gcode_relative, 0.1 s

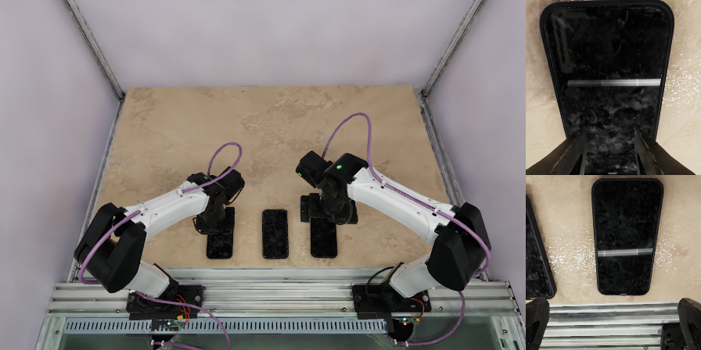R 182 -126 119, -1 0 -100, -5 -100 0, 88. L 180 166 42, -2 0 -100, 1 -100 0, 31. Camera -157 28 950, 50 1 -87, 0 -100 -1

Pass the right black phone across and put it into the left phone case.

T1 G91 G1 X0.0 Y0.0 Z0.0 A0.0 B0.0 C0.0 S87.7
T2 G91 G1 X2.3 Y6.3 Z11.2 A-0.1 B-0.2 C-0.3 S71.9
